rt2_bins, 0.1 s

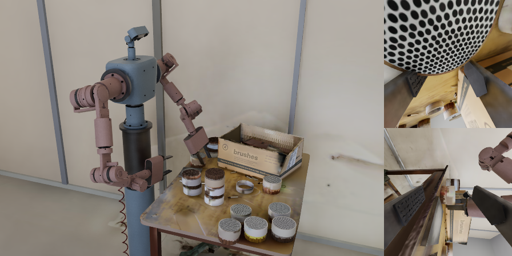R 181 42 50, 25 96 -10, 4 10 99, 81. L 359 169 51, 36 18 -91, 36 88 32, 57. Camera 941 -1679 953, -32 88 -34, 94 34 0

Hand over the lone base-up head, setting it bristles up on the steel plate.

0 128 128 128 128 128 128 0 121 130 128 126 127 133 80
